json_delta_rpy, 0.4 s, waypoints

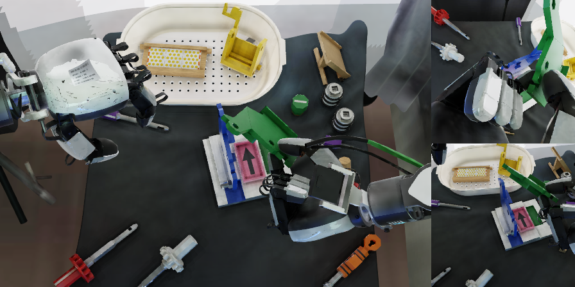R 411 -42 160, 83 53 -16, 49 -57 66, 8, tips 17 91 77, 17 58 81, 20 76 14, 36 76 4, 53 77 -6. L 385 165 256, -42 -62 -66, 72 -67 18, 39, tips 43 -102 62, 39 -39 65, 22 -65 6, 36 -66 -10, 51 -64 -22. Camera 148 15 843, 36 5 -93, 8 -100 -2

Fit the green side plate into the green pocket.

{"right": {"position": {"x": 4.3, "y": 5.1, "z": -24.8}, "rotation": {"roll": 2.8, "pitch": 8.5, "yaw": -10.5}, "grip": 0.00}, "left": {"position": {"x": -2.5, "y": 86.9, "z": -25.9}, "rotation": {"roll": -9.1, "pitch": 1.0, "yaw": 27.3}, "grip": 0.48, "thumb": {"thumb_x": 0.0, "thumb_y": 0.6, "thumb_z": -0.1}, "index": {"index_x": 0.0, "index_y": -0.5, "index_z": -0.1}}}
